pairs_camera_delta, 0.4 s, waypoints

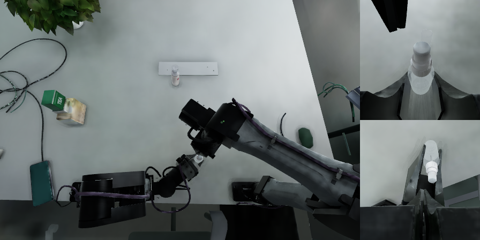R 66 105 584, -2 29 96, 79 60 -16, 0. L 75 152 677, 78 -54 31, 62 74 -26, 31. Camera 729, 0 -32 -95

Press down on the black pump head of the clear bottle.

R: position x=+10 y=+6 z=-8 rotation rx=-1.3 ry=+1.1 rz=-0.9 | L: position x=+0 y=+1 z=+4 rotation rx=-0.4 ry=-1.5 rz=+0.3 grip=-31
